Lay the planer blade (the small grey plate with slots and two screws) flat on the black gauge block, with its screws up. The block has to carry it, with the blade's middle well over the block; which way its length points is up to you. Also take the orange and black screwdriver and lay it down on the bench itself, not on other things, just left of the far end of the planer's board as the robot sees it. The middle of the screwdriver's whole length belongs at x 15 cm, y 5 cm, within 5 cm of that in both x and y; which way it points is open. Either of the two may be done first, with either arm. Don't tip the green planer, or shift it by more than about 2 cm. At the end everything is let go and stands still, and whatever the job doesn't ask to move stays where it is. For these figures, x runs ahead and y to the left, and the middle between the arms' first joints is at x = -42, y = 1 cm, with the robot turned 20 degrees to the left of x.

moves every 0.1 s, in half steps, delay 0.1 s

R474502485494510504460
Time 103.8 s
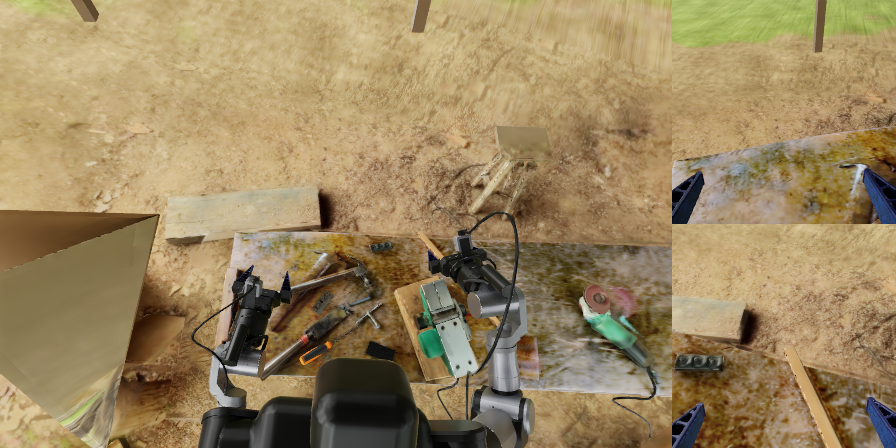C565 R586782363479559578597501525104e601759249 L454779346518526595598502481104e435774216

R448502469487518509460
R441500470488514507460
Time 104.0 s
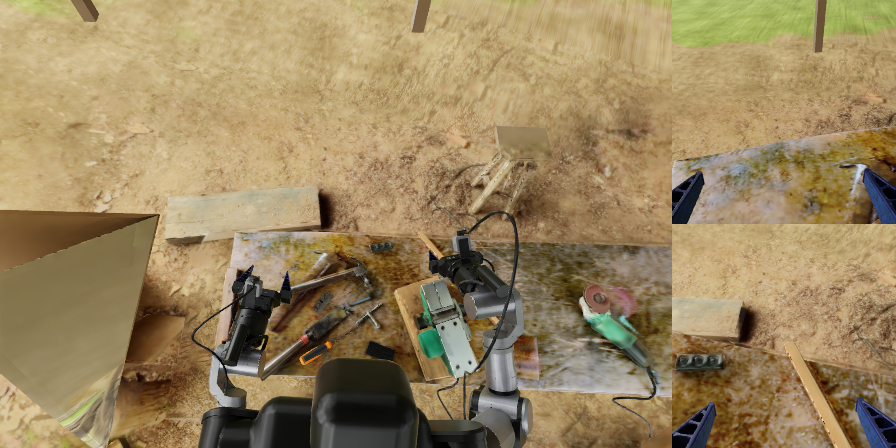C565 R585782362482561578598502521090e600759249 L454779346518526595598502481104e435774216

R445498472488514507473
R438500467487518509485
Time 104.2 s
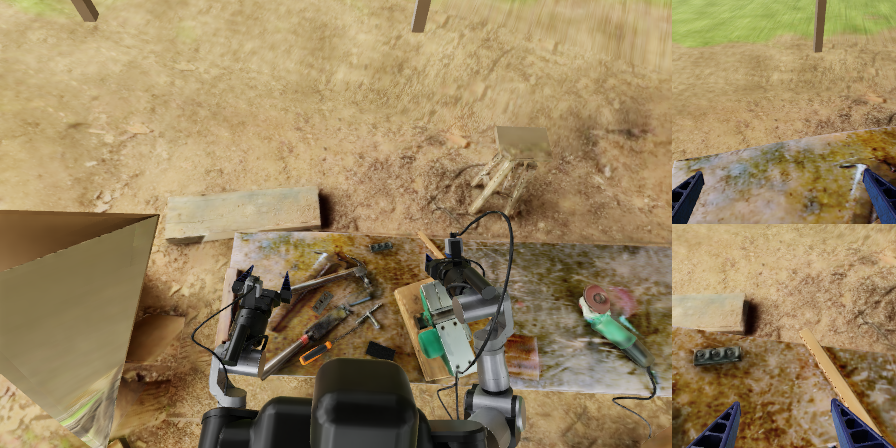C565 R578783358485565575599508513054e597762250 L454779346518526595598502481104e435774216

R445498472489516508495
R443498471489514508500
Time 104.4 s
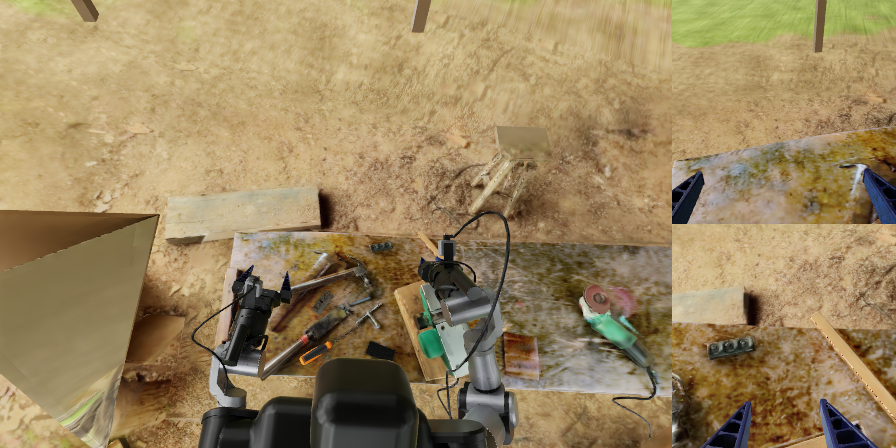C565 R572783354488568572599512505044e594763252 L454779346518526595598502481104e435774216

R440500468487518509500
R443498471488514507500
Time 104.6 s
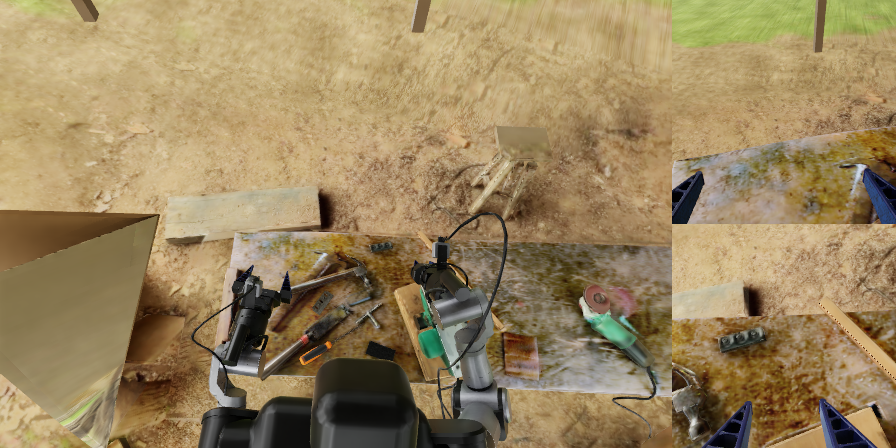C565 R567783351491571570599515498044e590764254 L454779346518526595598502481104e435774216

R445498472488516507500
R440500468487520509500e475496530
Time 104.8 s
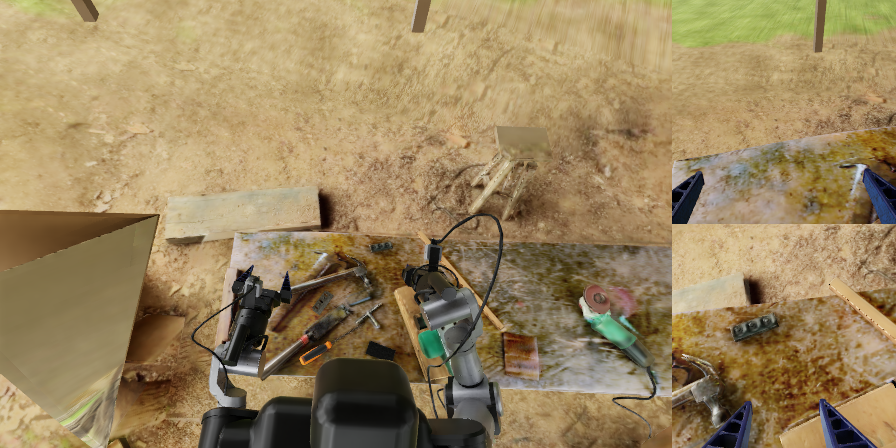C565 R561783348493574567598518490044e586765256 L454779346518526595598502481104e435774216

R440498472489514508500e487492527
R449500472489514506500
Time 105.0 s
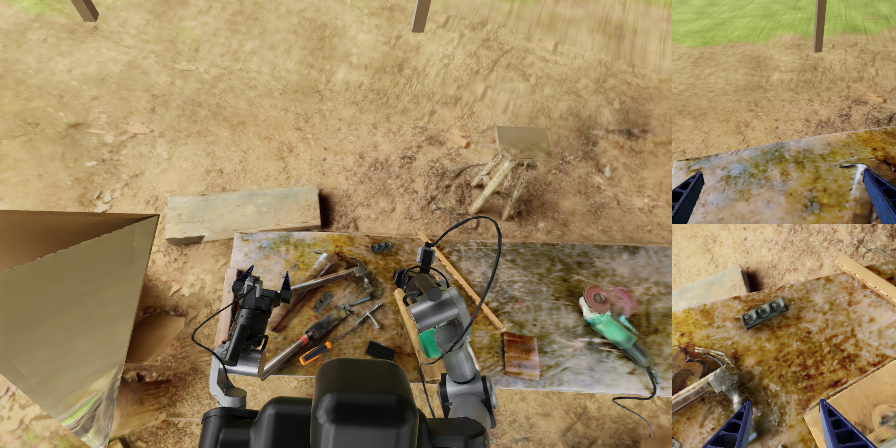C565 R556784345494577564596521484044e584765258 L454779346518526595598502481104e435774216

R444504465485518508500
R444502469487514509500e522468539
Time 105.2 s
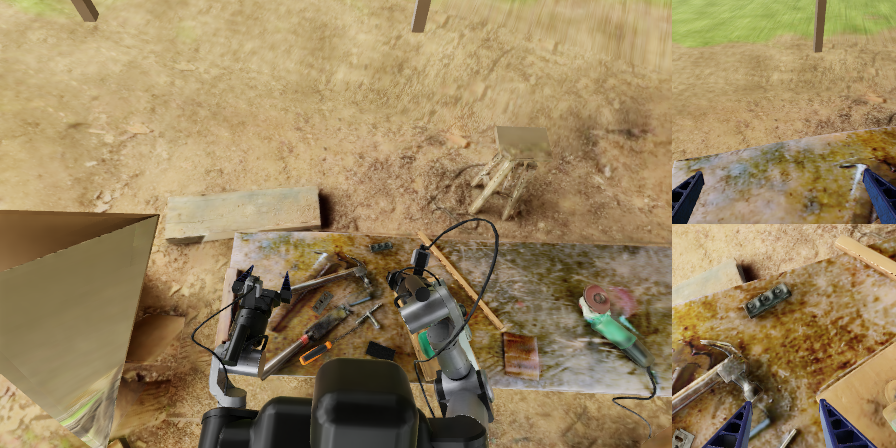C565 R550784341497580560594523475044e582764262 L454779346518526595598502481104e435774216

R450504470489514506500
R450510466489516506500
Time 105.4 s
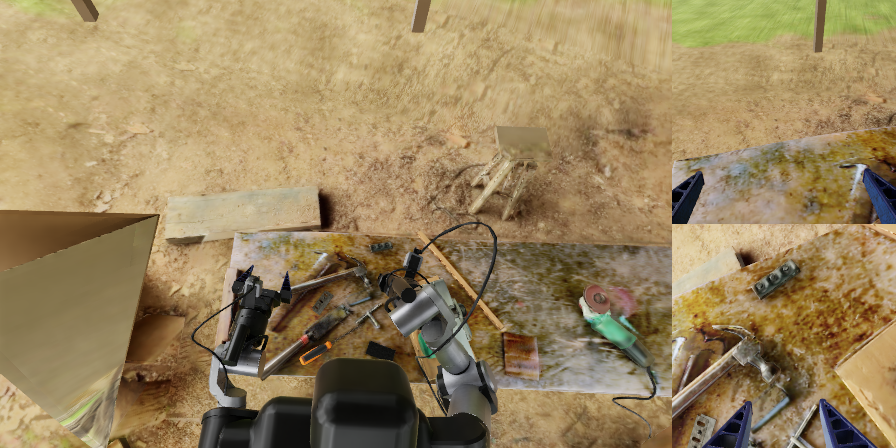C565 R544784338497583556591525468044e584760266 L454779346518526595598502481104e435774216

R451512464489514506500
R453516463489514506500e510456540
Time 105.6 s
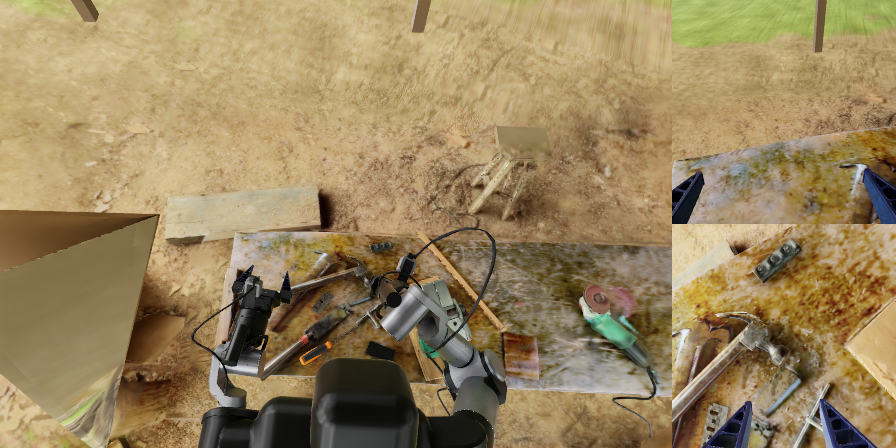C565 R538785334498585552588527461044e587755271 L454779346518526595598502481104e435774216

R450520461489514504500
R446522459489512504500
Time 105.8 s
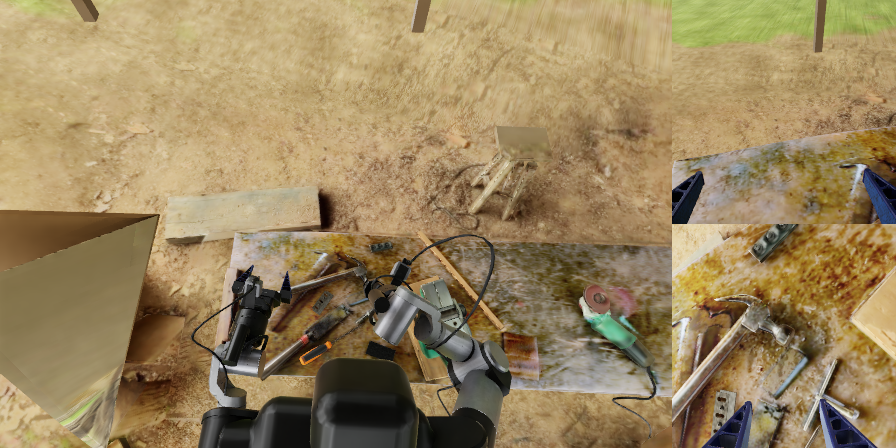C565 R534787331498587549585527456044e588752274 L454779346518526595598502481104e435774216

R468512474492506503500e497474525
R472514474492508503500e493482519
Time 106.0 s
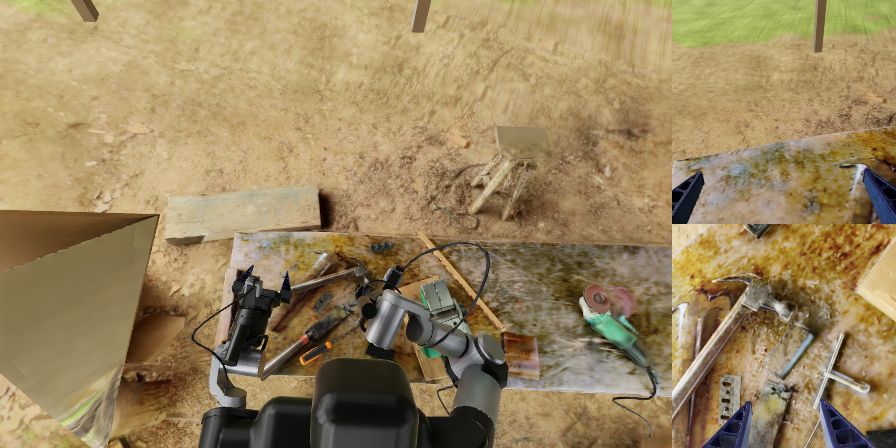C565 R528789326499589545582527450044e586749277 L454779346518526595598502481104e435774216

R461520466491514505500
R446526455488512507500
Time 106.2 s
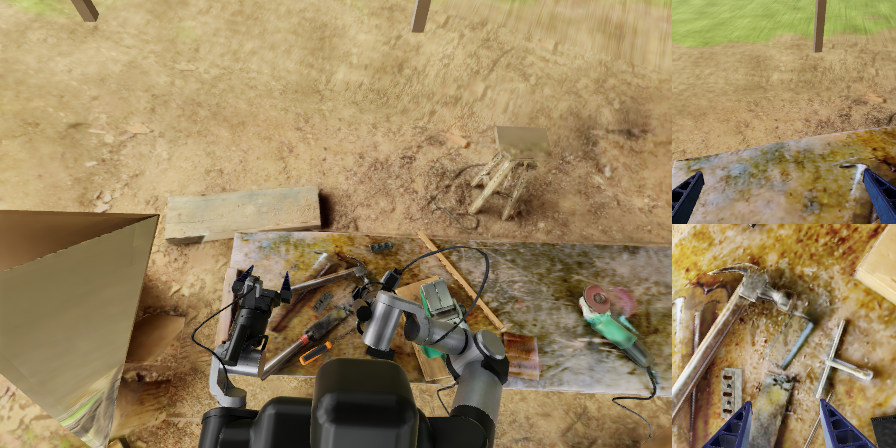C565 R525790323499590543579527445044e585748279 L454779346518526595598502481104e435774216

R470514475492508503500e490484517
R472514474492508503500e487484518
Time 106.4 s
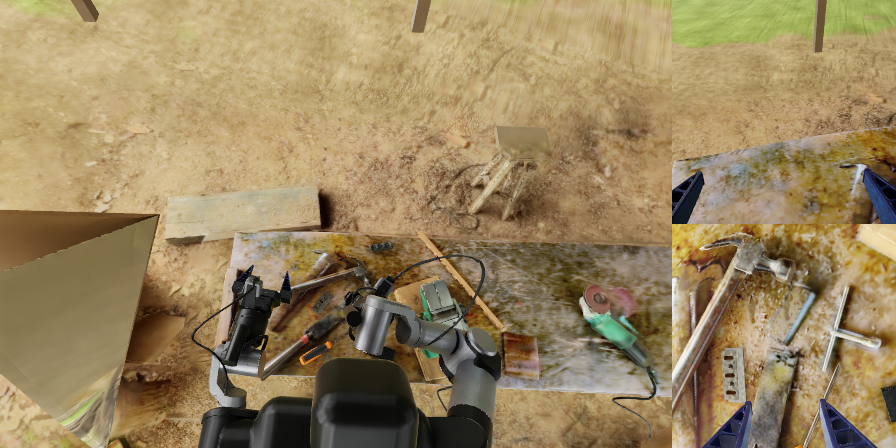C565 R520793319498592539576527441044e581748280 L454779346518526595598502481104e435774216

R461520466491514505500
R446526455488514507500
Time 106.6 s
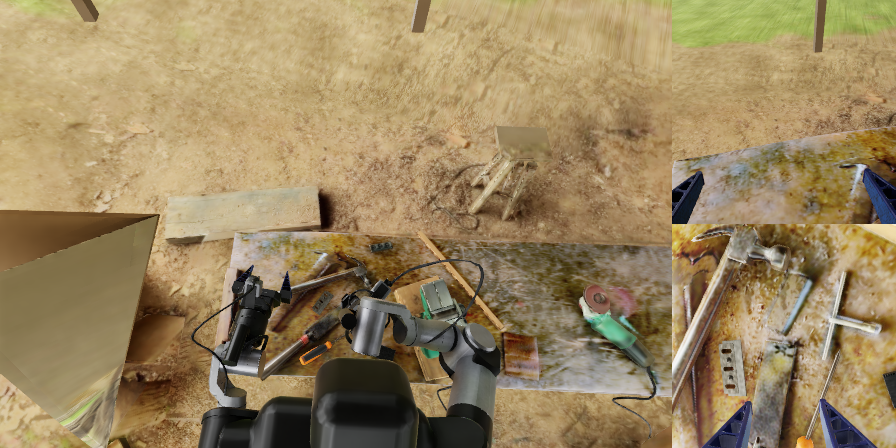C565 R518793318499592538574526438044e581747282 L454779346518526595598502481104e435774216

R470516475494508504500e483490512
R472516474494510504500e488484516
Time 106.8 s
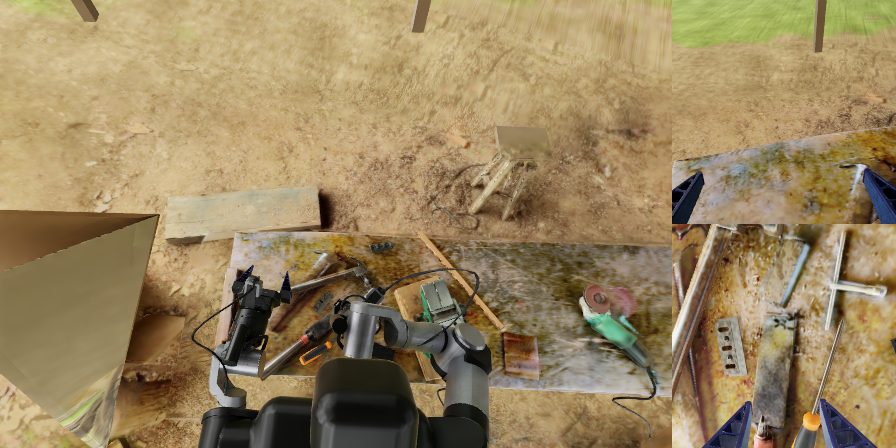C565 R511796312498594533570526433044e576748282 L454779346518526595598502481104e435774216

R461518466491514505500
R444524454488514507500
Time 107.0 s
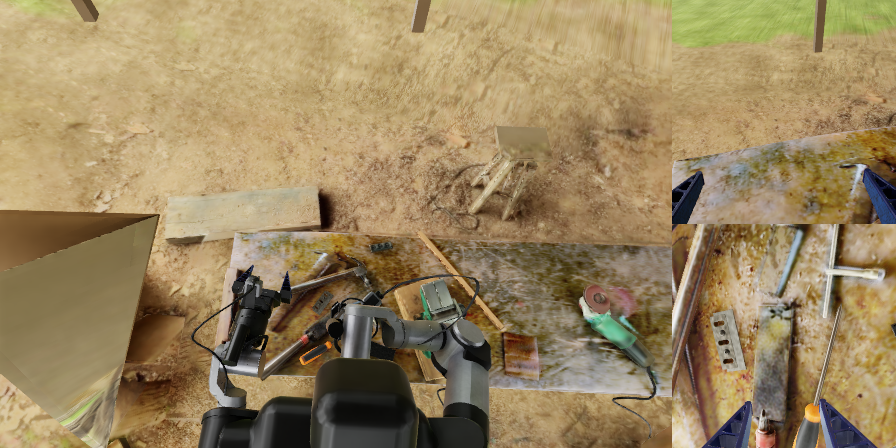C565 R508798310498595532566525429044e574747284 L454779346518526595598502481104e435774216

R471516473492508503500
R472518474492508503500e487484514
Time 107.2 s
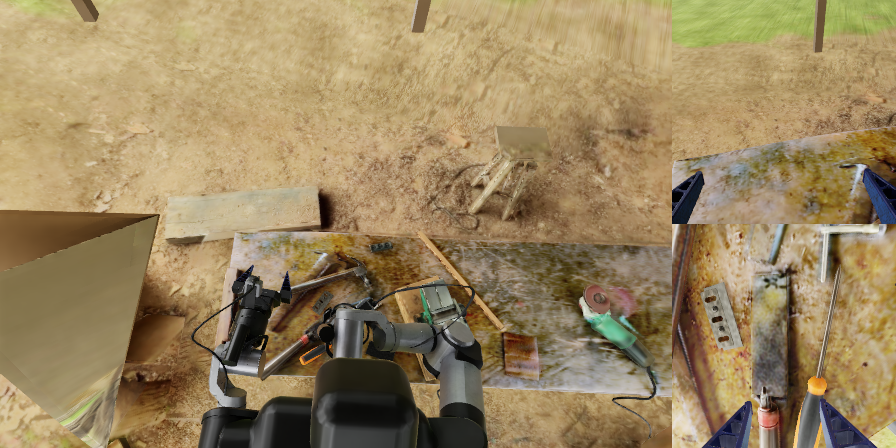C565 R503800305496596528562524426044e570749284 L454779346518526595598502481104e435774216

R460522463489514506500e480484515
R455522464490512507500
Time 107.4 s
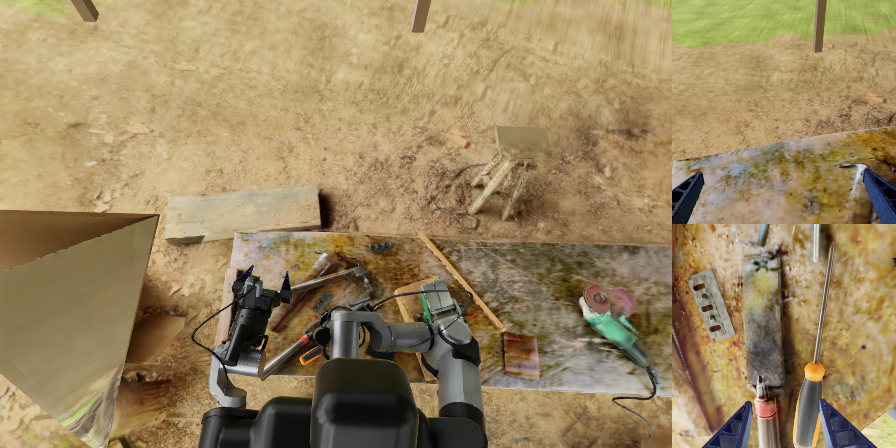C565 R500802302496597525558522422044e568748284 L454779346518526595598502481104e435774216

R468516474494508504500
R477514478494508504500e487488509
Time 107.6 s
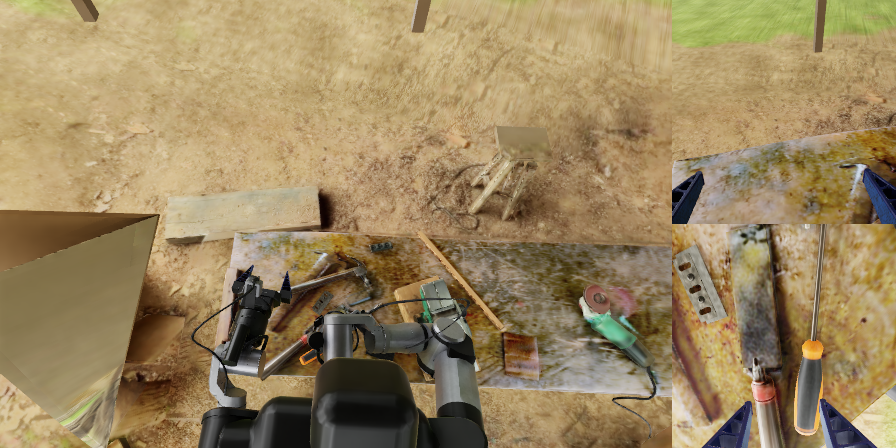C565 R495804299494597522555521419044e565748285 L454779346518526595598502481104e435774216

R477514478494508504500e489480515
R479512484495506502500
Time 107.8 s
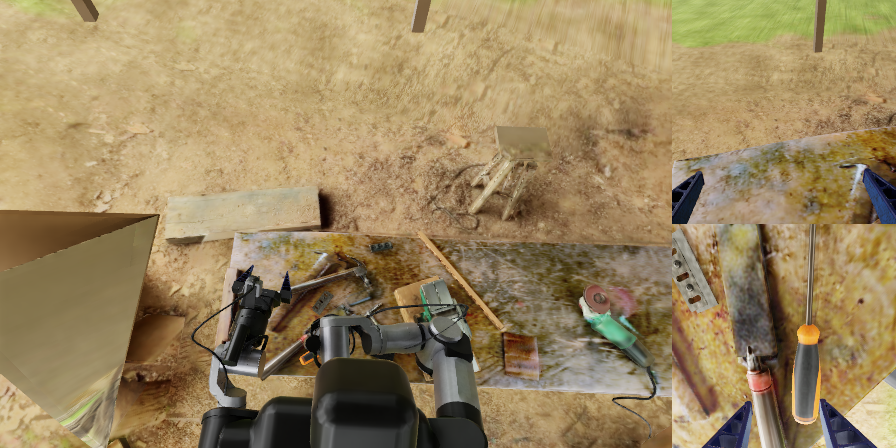C565 R493805296493598520552520417044e564747285 L454779346518526595598502481104e435774216

R481510484495506502500
R484508486496506503500e491480514
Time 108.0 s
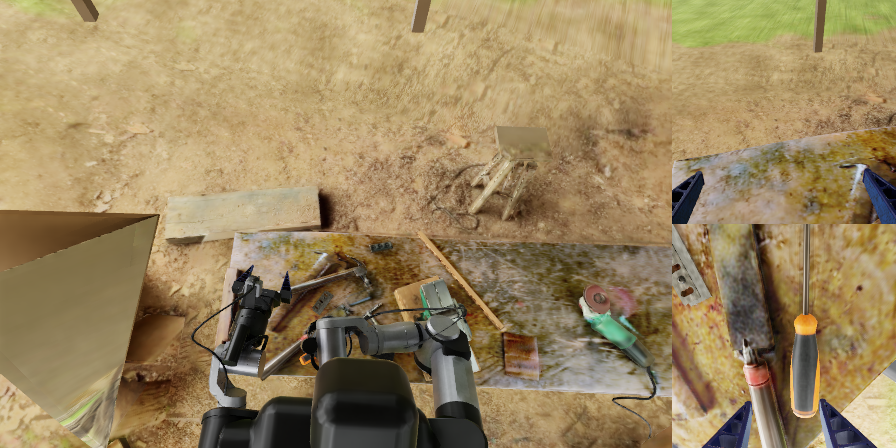C565 R491806295493598518550519415044e563746286 L454779346518526595598502481104e435774216

R488506488e495470520
R493504497500502500500
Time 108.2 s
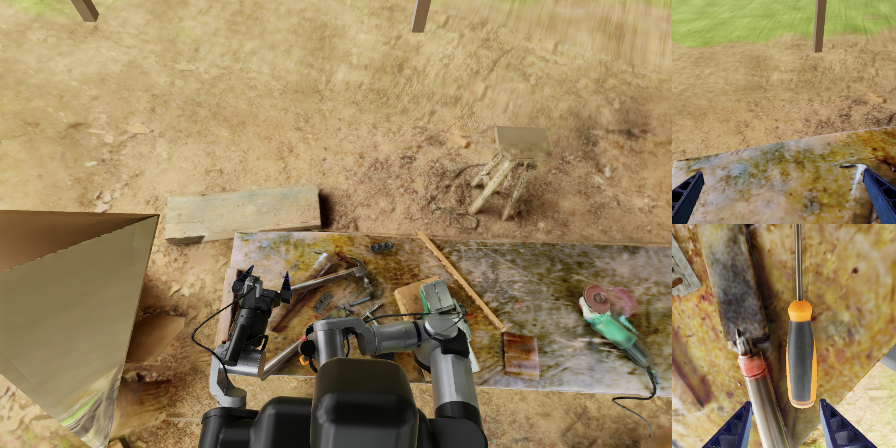C565 R489807293492598517548518414044e562745287 L454779346518526595598502481104e435774216

R490506493
R489506490497504501500e492482512
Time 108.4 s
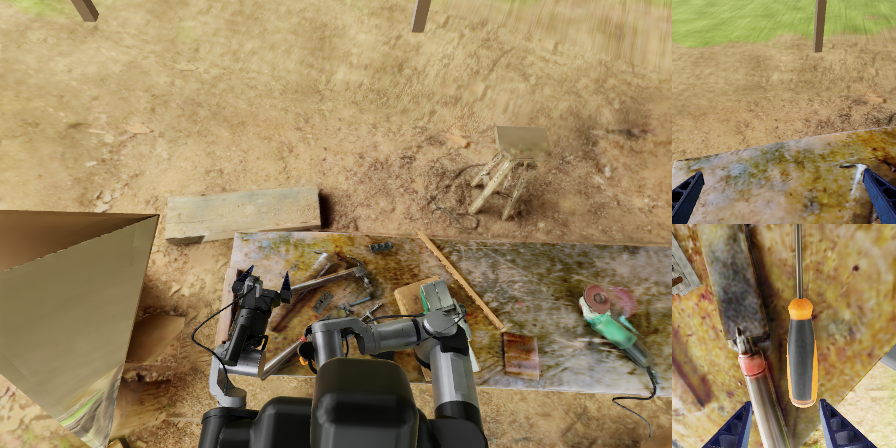C565 R488807293492598517547519414044e561743288 L454779346518526595598502481104e435774216

R489506490e493476514
R497504501
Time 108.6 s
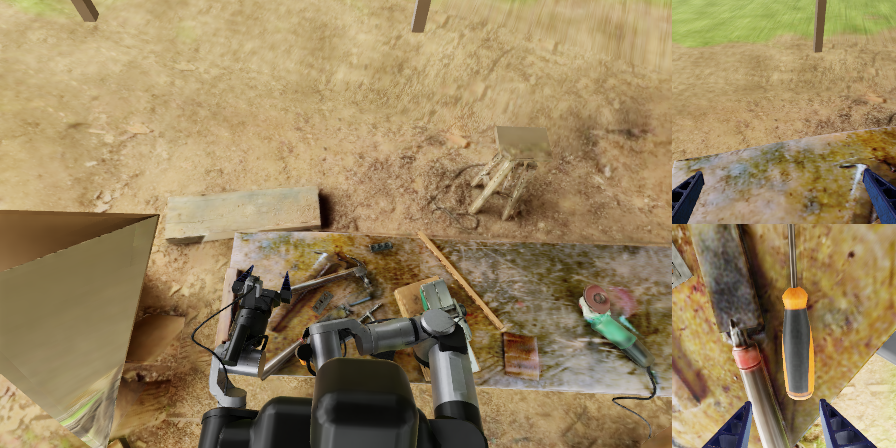C565 R486808291492598516546518413044e560742289 L454779346518526595598502481104e435774216

hold
hold
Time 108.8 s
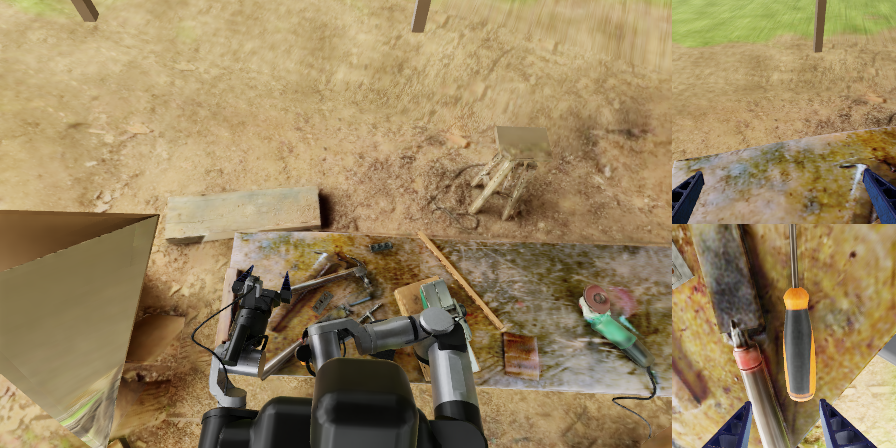C565 R486808291492598516546518413044e560741290 L454779346518526595598502481104e435774216

hold
R504530500497498492500
R508556502496496485500
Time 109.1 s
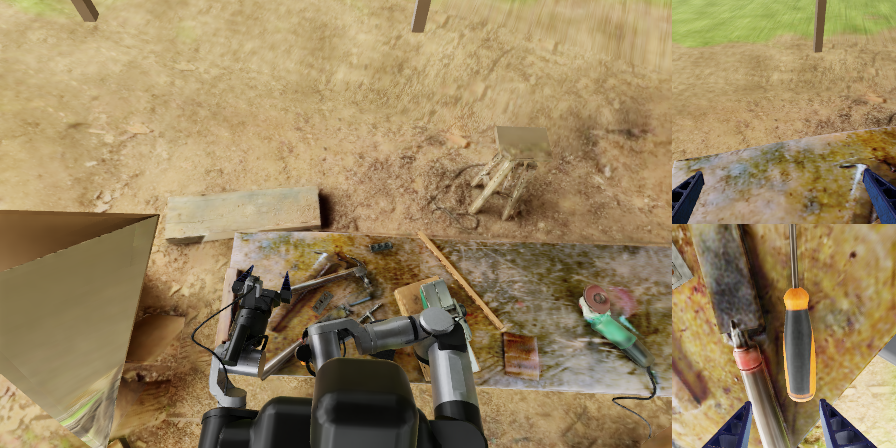C565 R486809291493598516546517413044e559741290 L454779346518526595598502481104e435774216

R512560503497496483500
R508538502498498490500
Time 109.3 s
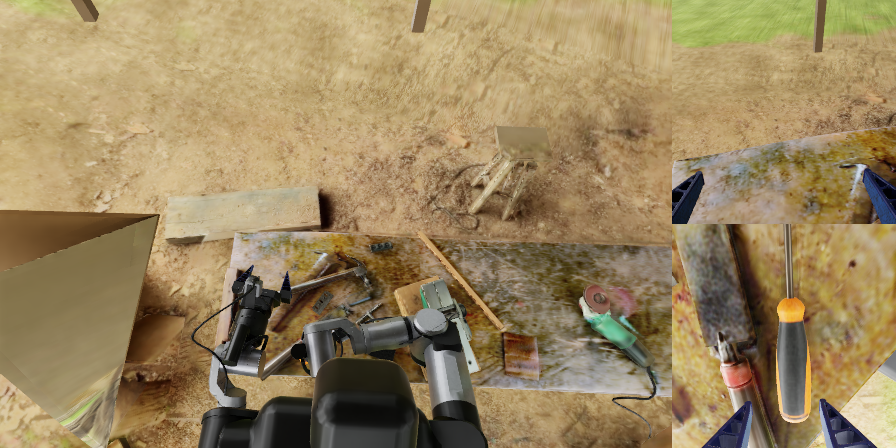C565 R487815291498599514549513414044e557742289 L454779346518526595598502481104e435774216

R505530503e492494503
R503532504e496496503
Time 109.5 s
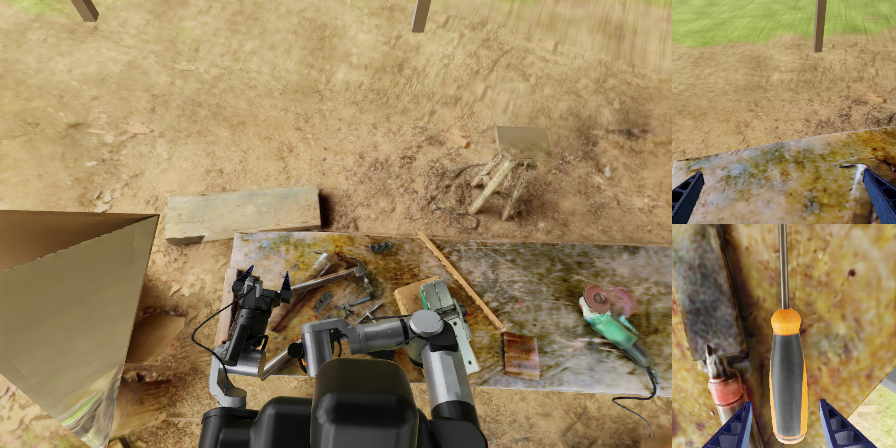C565 R488819291501599514550511414044e555742289 L454779346518526595598502481104e435774216

R506530507
R503526504499500497500
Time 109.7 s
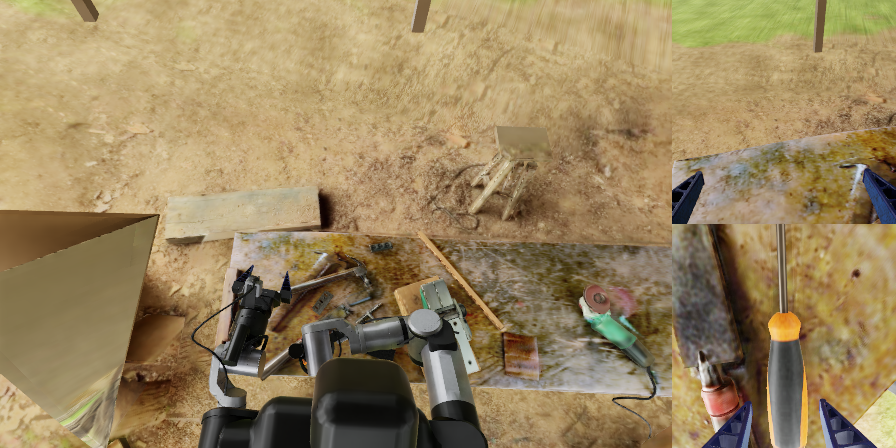C565 R488822292501599514550511414044e555742289 L454779346518526595598502481104e435774216

R500522500
R502518501
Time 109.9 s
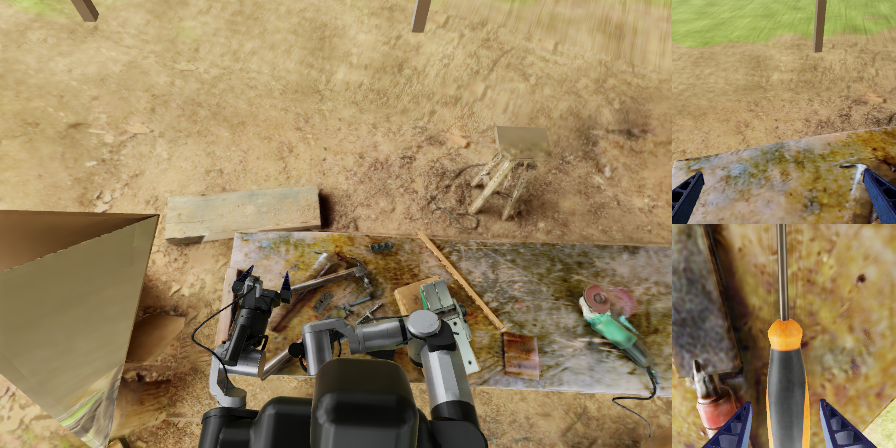C565 R488824292502599513550511414044e555743288 L454779346518526595598502481104e435774216

R502516501
R502516501
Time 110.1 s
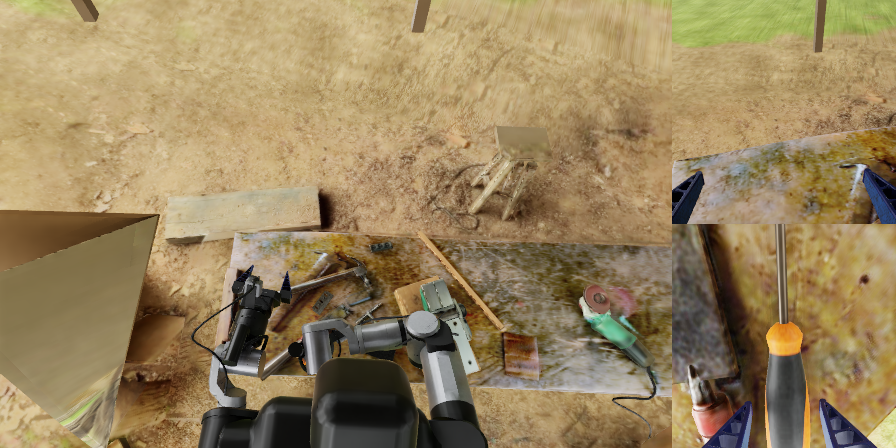C565 R488826292502599513550510414044e554743288 L454779346518526595598502481104e435774216

R500516500
R500512500
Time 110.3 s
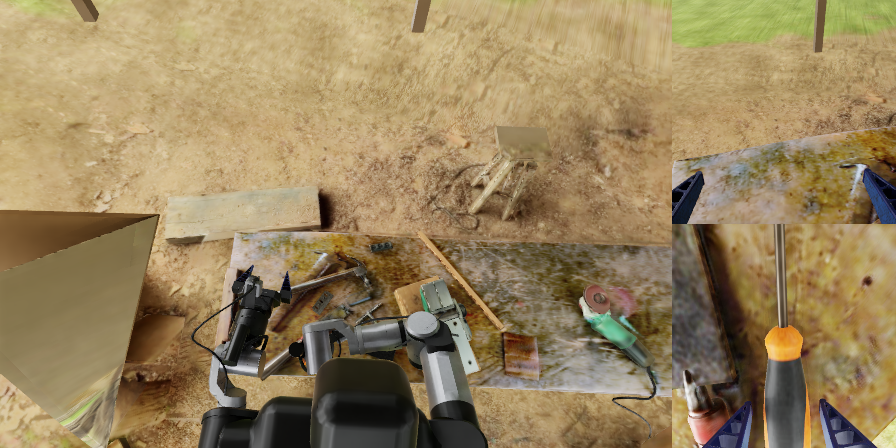C565 R488827292502599513550510414044e554744288 L454779346518526595598502481104e435774216

R500506500
hold
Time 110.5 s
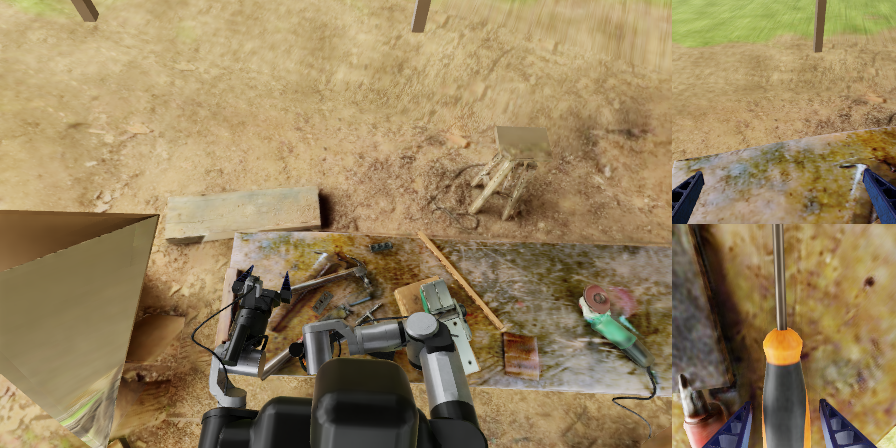C565 R488828292502599513550510414044e554744287 L454779346518526595598502481104e435774216

hold
hold
R500500500500498500460
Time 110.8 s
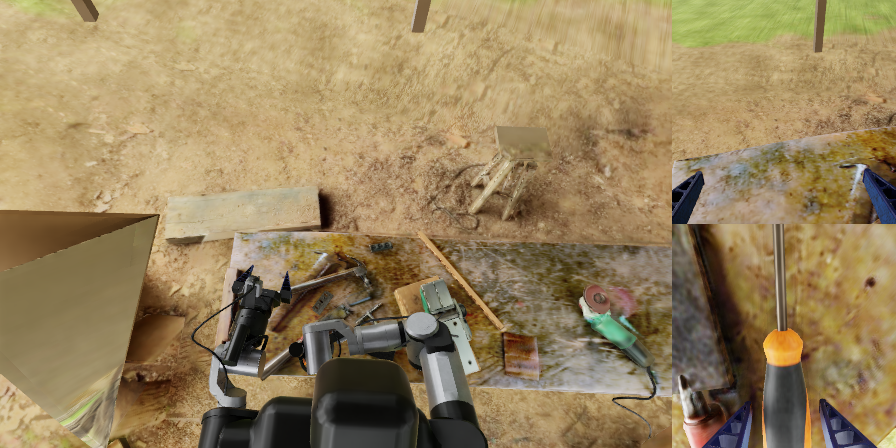C565 R488829292502599513550510414044e554744287 L454779346518526595598502481104e435774216

R500500500500498500460
R500500500500500500470
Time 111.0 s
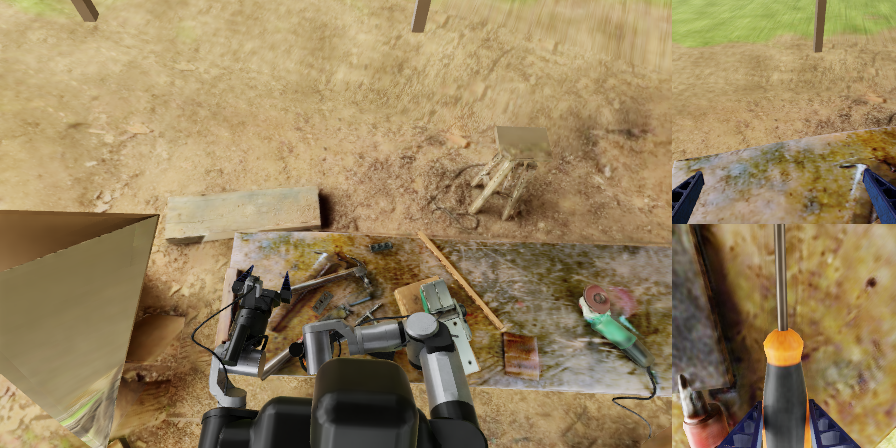C565 R488829292502599513550510414029e554744287 L454779346518526595598502481104e435774216

R500500500500500500472
R500500500500500500472
R500500500500500500472
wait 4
R504454502
R506406505
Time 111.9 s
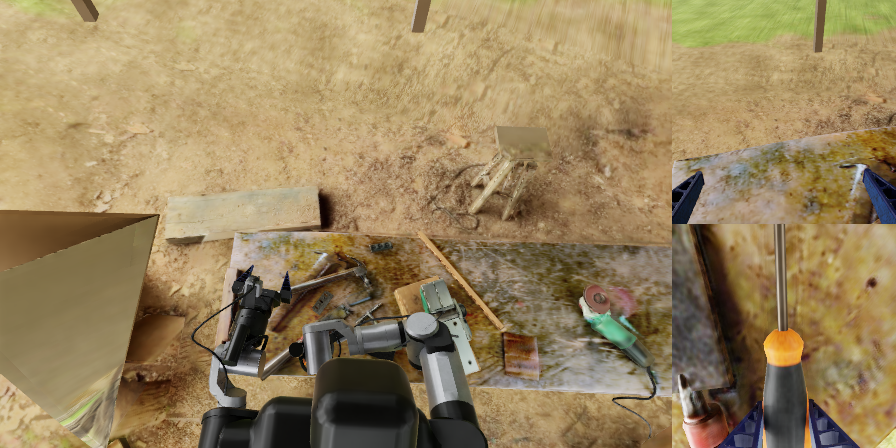C565 R489827292502599513550510414029e555743288 L454779346518526595598502481104e435774216

R520420529502496501490
R536456546502490501490
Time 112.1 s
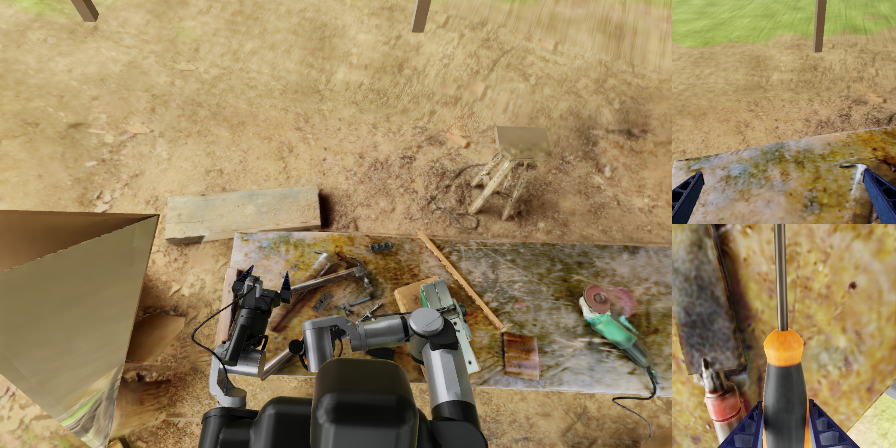C565 R490818293502599513551510414029e557740290 L454779346518526595598502481104e435774216

R549474551500490500490
R543482551502490501490
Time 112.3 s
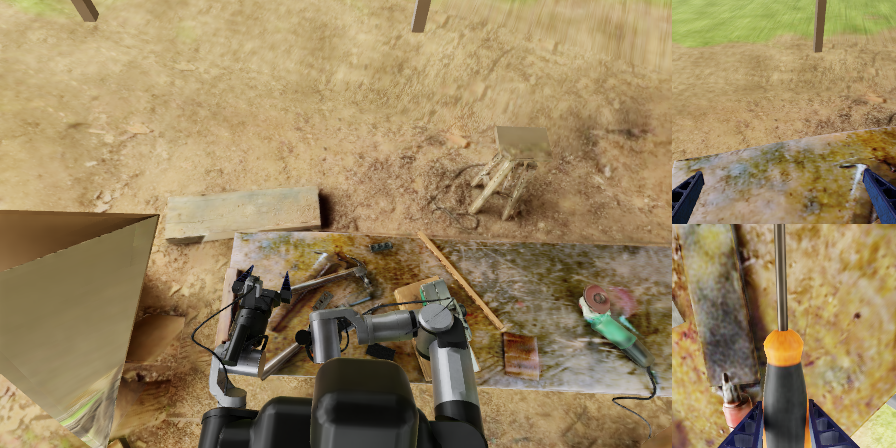C565 R495815298502599513554510417029e561737292 L454779346518526595598502481104e435774216

R546492552502490501490
R547496551500488500490
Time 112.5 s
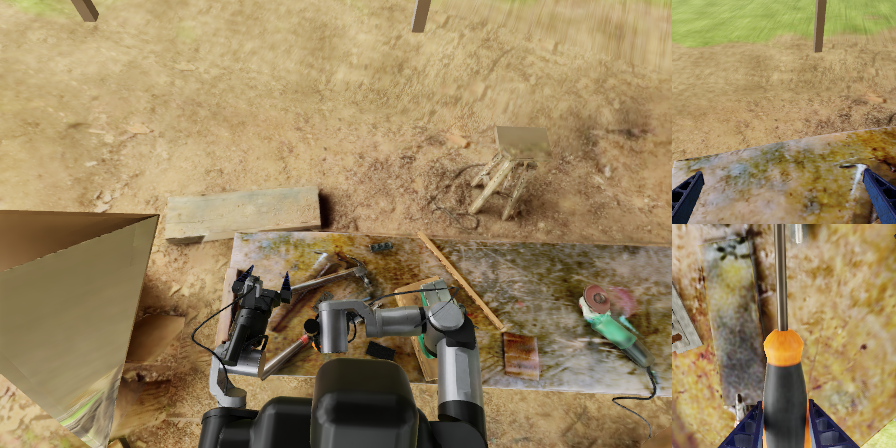C565 R498814303502599514557510418029e565735292 L454779346518526595598502481104e435774216

R534498536500494500490
R532498535500494500490
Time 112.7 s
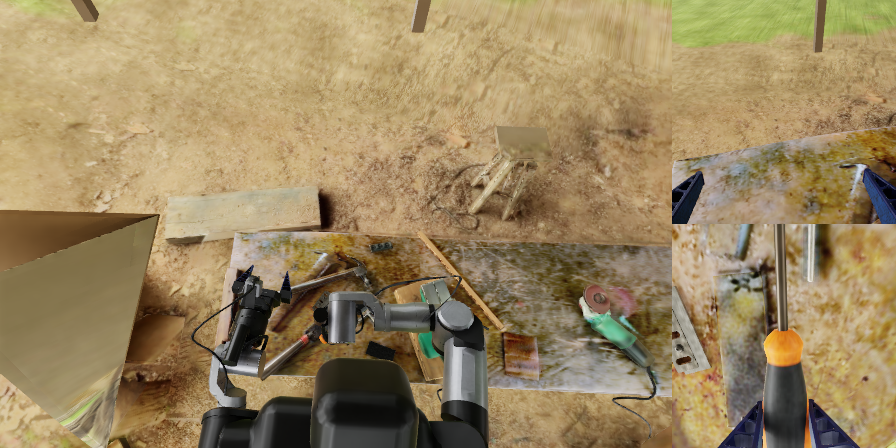C565 R504813308501599514561510421029e570733292 L454779346518526595598502481104e435774216

R541496544499490502490
R552498555500492500490
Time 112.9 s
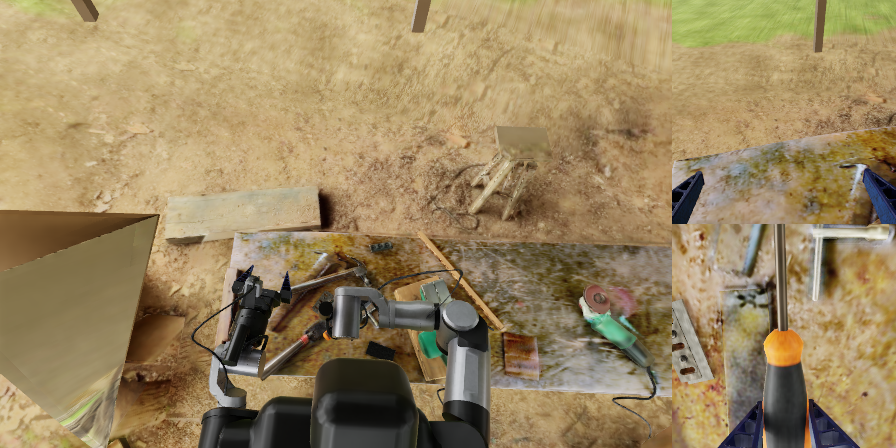C565 R506813310500599513564510423029e572732292 L454779346518526595598502481104e435774216

R532498535500494500490
R532498535500494500490e521502492
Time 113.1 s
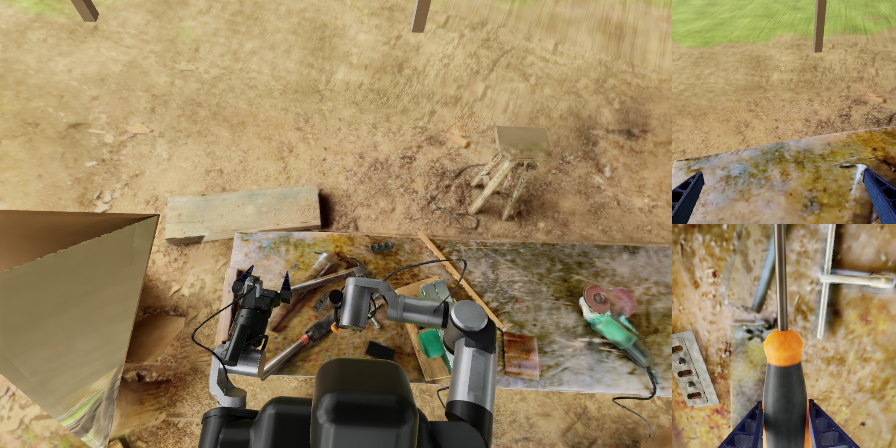C565 R512813317500599513566510426029e576731292 L454779346518526595598502481104e435774216

R541498545499490502490e526502492
R554500554500492500490
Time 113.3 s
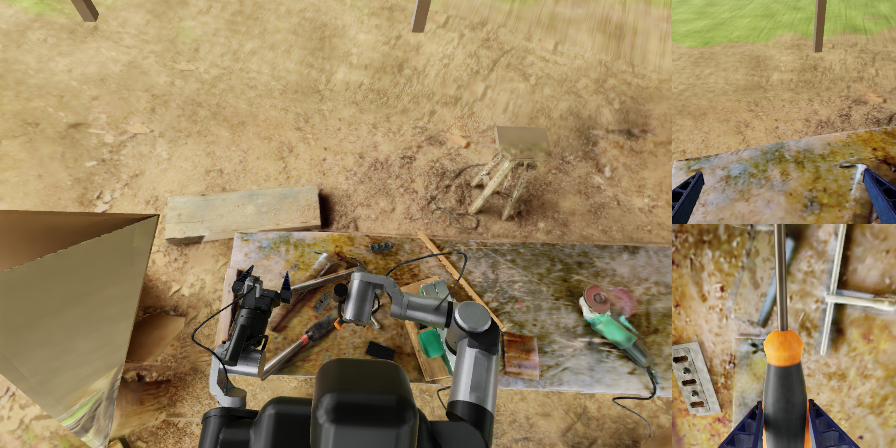C565 R515813321499599513570510429029e578731291 L454779346518526595598502481104e435774216

R534498536
R532498535500494500490
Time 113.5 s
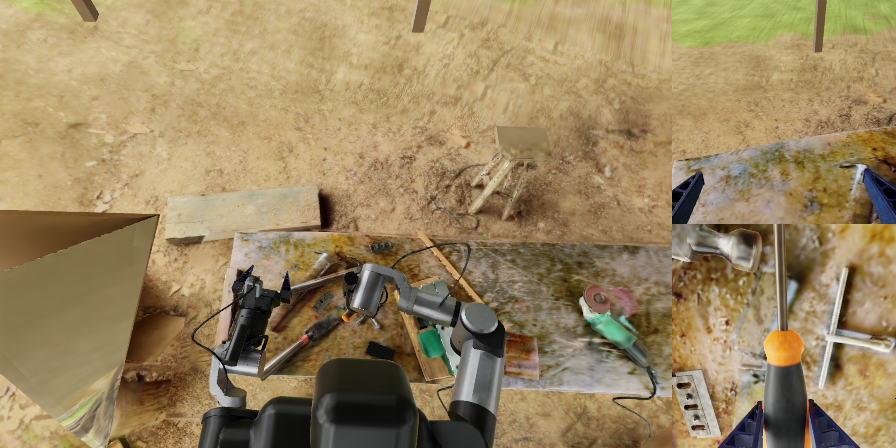C565 R521813326499599513572510431029e581730291 L454779346518526595598502481104e435774216

R539498545499488502490
R553496556502490501490
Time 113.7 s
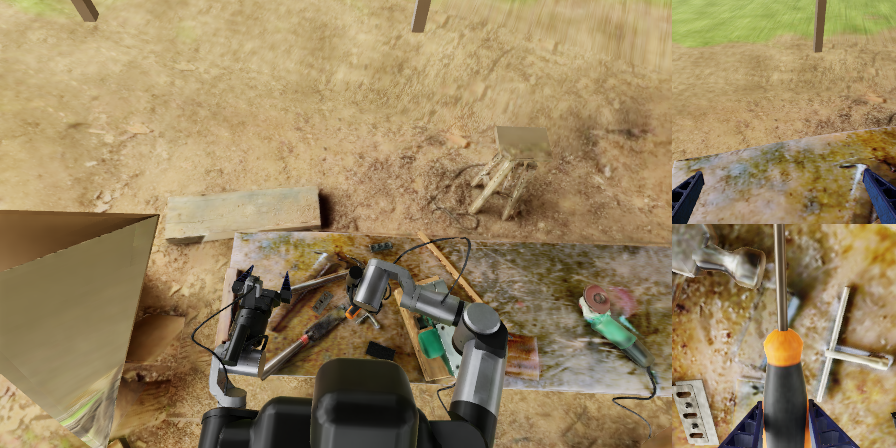C565 R524813329498599513575510434029e582729291 L454779346518526595598502481104e435774216

R533496538
R533496538500496500490
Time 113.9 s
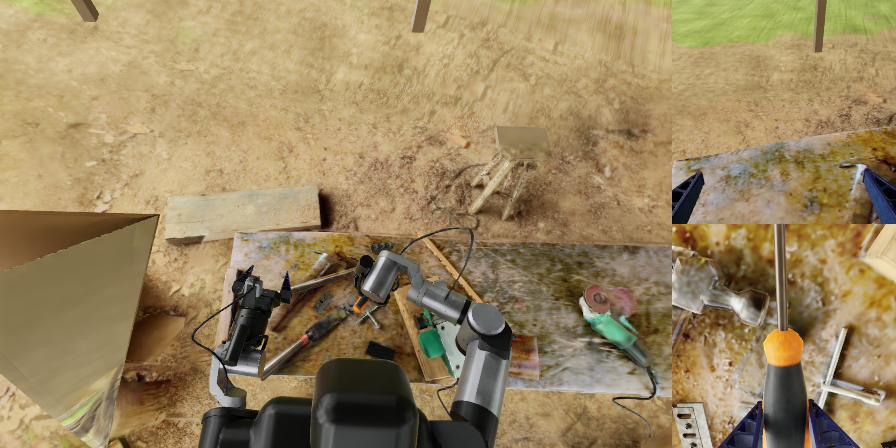C565 R528813333498599513577510437029e584729290 L454779346518526595598502481104e435774216

R541496545500490500490
R551496557500490500490
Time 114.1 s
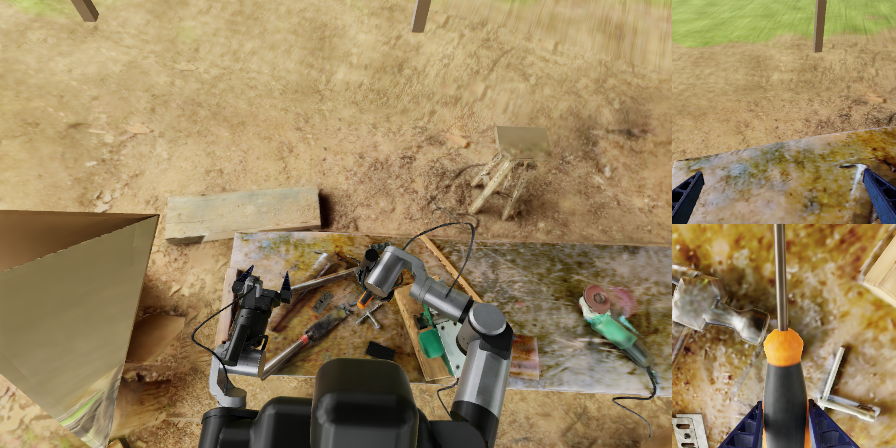C565 R532813337497599513579510440029e584728290 L454779346518526595598502481104e435774216

R533498538
R533504538502496501490
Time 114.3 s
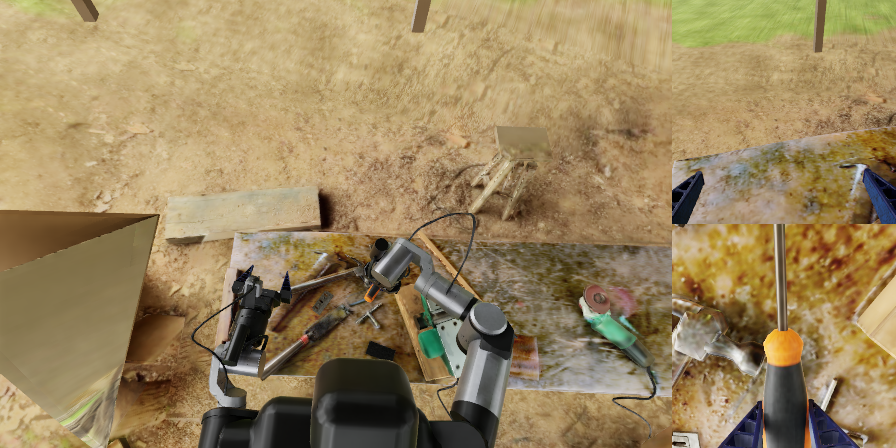C565 R536813341497599512581510443029e584727291 L454779346518526595598502481104e435774216

R537510544502490501490
R547512551500492500490
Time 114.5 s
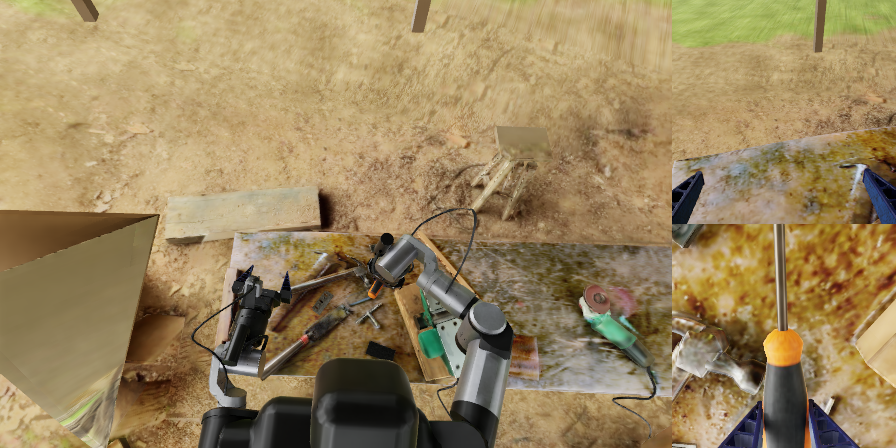C565 R541814346496599513583510445029e583727291 L454779346518526595598502481104e435774216

R527508532
R513522515
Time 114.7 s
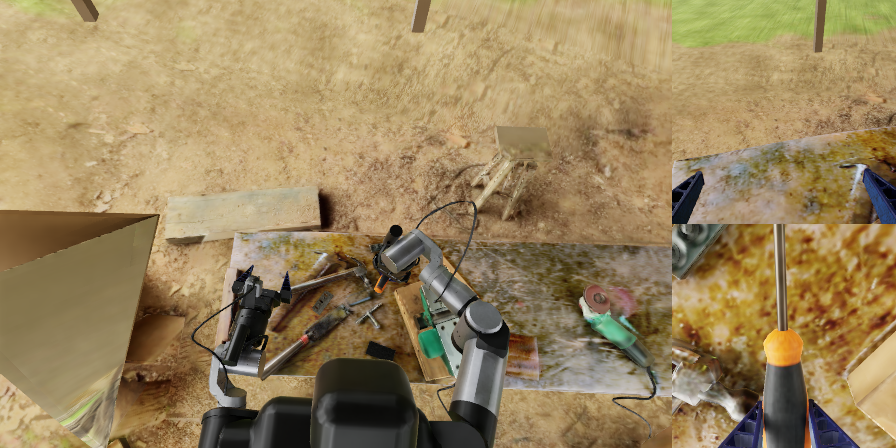C565 R545816351496599513585510448029e581728292 L454779346518526595598502481104e435774216

R501534507
R504538502
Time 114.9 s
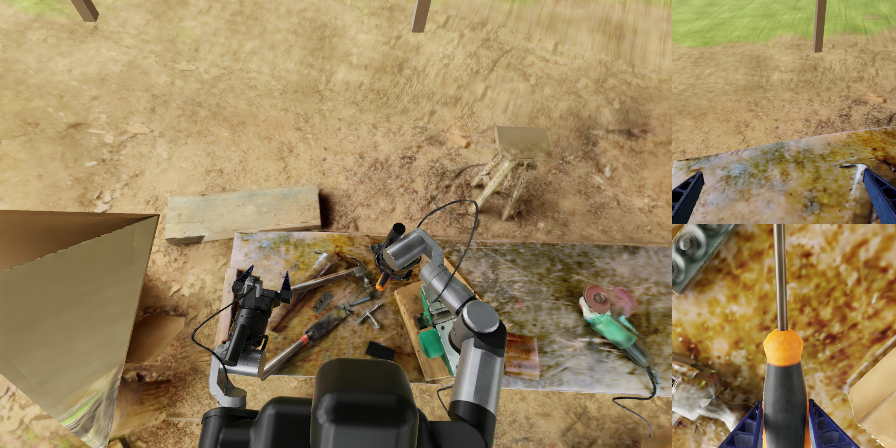C565 R546817352496599513585511448029e580728292 L454779346518526595598502481104e435774216

R505530503
R504524502
